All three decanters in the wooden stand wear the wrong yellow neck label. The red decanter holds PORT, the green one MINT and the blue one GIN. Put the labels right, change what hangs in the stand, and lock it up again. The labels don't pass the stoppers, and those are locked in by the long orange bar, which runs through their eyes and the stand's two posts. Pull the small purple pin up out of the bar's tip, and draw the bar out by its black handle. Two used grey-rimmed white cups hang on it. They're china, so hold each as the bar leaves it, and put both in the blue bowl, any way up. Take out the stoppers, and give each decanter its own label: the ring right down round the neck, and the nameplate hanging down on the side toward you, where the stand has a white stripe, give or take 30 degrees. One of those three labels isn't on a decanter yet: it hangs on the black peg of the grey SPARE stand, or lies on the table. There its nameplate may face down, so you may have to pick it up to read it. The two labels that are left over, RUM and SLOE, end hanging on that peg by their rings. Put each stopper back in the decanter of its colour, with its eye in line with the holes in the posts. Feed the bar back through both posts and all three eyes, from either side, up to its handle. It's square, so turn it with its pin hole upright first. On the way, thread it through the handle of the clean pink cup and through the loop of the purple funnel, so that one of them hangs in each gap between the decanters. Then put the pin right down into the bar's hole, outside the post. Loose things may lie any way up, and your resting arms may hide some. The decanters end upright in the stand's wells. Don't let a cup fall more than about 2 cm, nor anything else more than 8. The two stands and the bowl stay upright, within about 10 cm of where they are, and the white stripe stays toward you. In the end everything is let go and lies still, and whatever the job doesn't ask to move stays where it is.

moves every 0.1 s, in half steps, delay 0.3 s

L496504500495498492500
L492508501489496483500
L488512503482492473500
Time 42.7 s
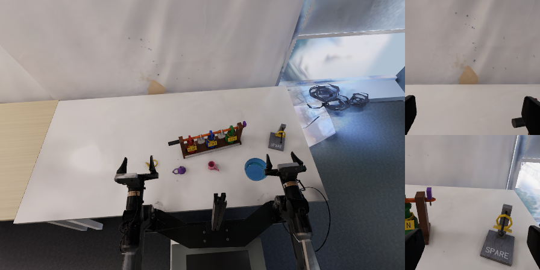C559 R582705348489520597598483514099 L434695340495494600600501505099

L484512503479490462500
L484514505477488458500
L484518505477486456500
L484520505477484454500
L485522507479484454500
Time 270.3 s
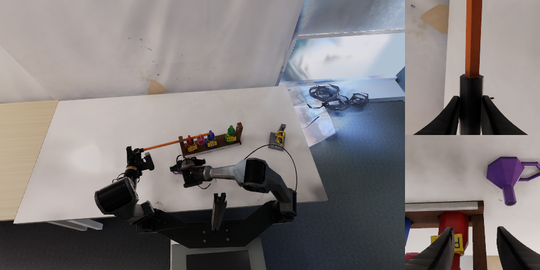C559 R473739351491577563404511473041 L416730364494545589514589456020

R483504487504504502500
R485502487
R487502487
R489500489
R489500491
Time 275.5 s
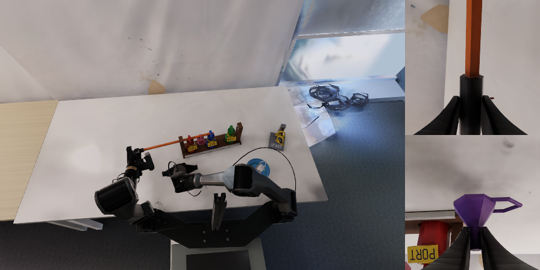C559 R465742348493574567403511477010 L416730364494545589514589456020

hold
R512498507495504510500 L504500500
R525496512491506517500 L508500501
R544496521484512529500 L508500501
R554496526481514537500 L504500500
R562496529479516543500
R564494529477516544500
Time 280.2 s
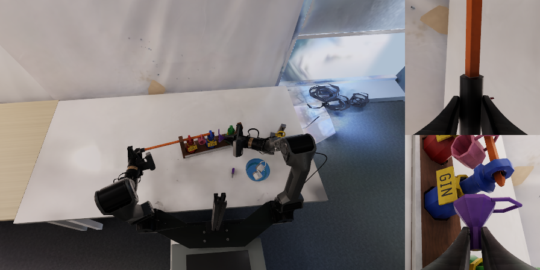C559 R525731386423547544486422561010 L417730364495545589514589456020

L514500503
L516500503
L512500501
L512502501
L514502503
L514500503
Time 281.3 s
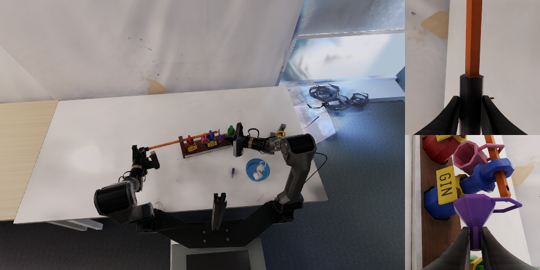C559 R525731386423548543486422561010 L422730365495545589514589456020

L514500505
L514500507
L515498507
L515498507
L515498509
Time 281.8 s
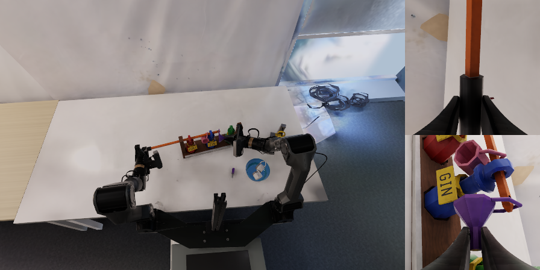C559 R525731386423547543486422561010 L425730366494545589514589456020

L517498509500504500490
R498502496 L517498509
L519498511
L523498512
L521498512
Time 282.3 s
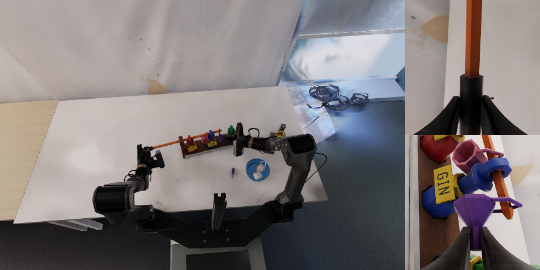C559 R525730386424547544487422561010 L427730366494545589514589456020

L521500512
L523500514
L521500514
L521498514
L521496512
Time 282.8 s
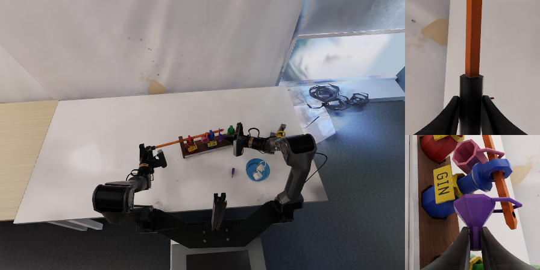C559 R525730386424547544487422561010 L430730367494545589515589456020

L519496511
L519498511
L521498514
L521498514
L521498514
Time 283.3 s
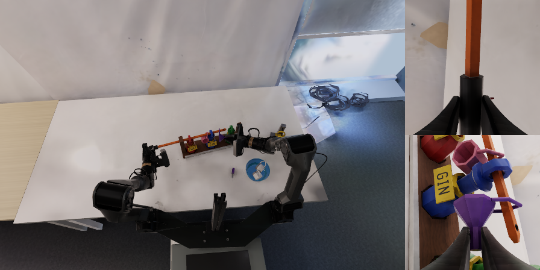C559 R525730386424547544487422561010 L433730368495545589515589456020

L521498512
L521498512
L521498512
L523498512
L521498512
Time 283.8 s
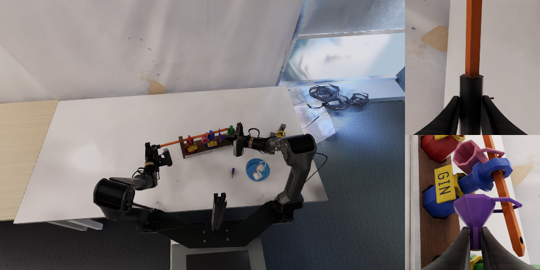C559 R525730386424547544487422561010 L436730369495545589514589456020

L521498512
L523498514
L523498512
L523498512
L523498512
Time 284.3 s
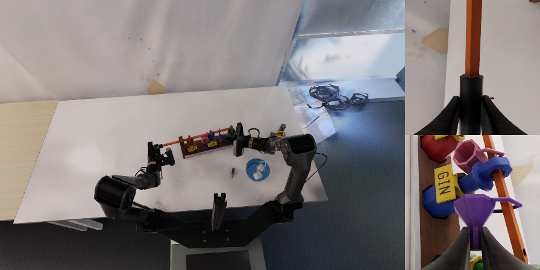C559 R525730386424547544487422561010 L439730369494545589514589456020

L523498512
L521498512
L521498512
L517498509
L513498509
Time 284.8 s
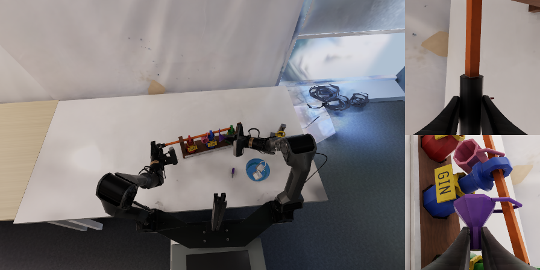C559 R525730386424547544487422561010 L442730370494545589514589456020

L511498509
L511498509
L511498509
L509498509
L508500507
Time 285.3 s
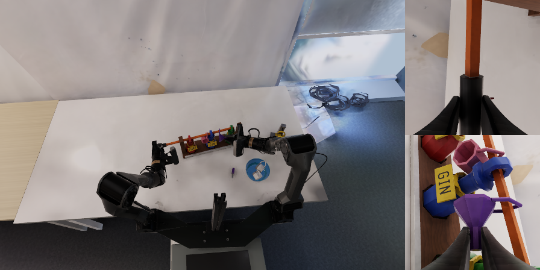C559 R525730386424547544486422561010 L443730370494545589514589456020

L504500504
hold
hold
hold
L506500502
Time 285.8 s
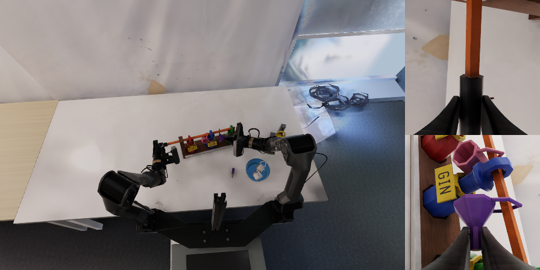C559 R525730386424547544486422561010 L444730371495545589513589456020

L510500505
L514500507
L514500505500500498490
L512500505
L512500505
L514500505500500498490
L512500505
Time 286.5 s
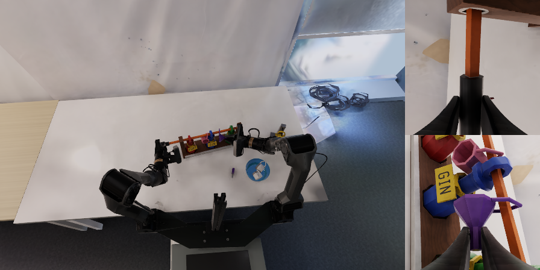C559 R525730386424547544486422561010 L447730373496544590513589456020

L514500505
L516500505
L518500505
L500500500
L500500500
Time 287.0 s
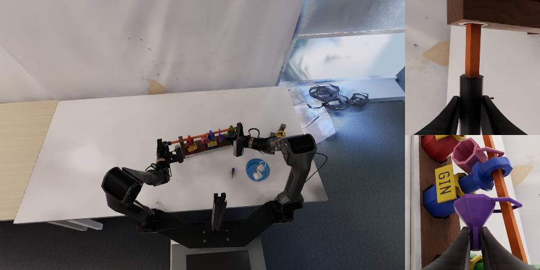C559 R525730386424547544486422561010 L449730373496544590513589457020

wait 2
L494500498
L486500497500502500490
L488500497
L484500497
L478502494
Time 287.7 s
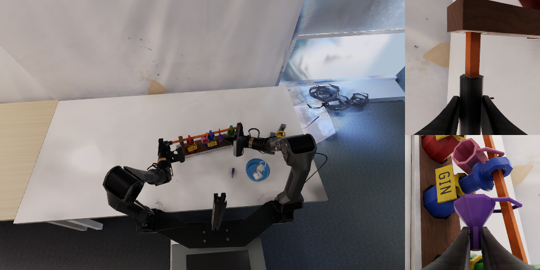C559 R525730386424547544486422561010 L450730374496544590513589457020

L479502492
L481502492
L483502491
L483500491
L483502491
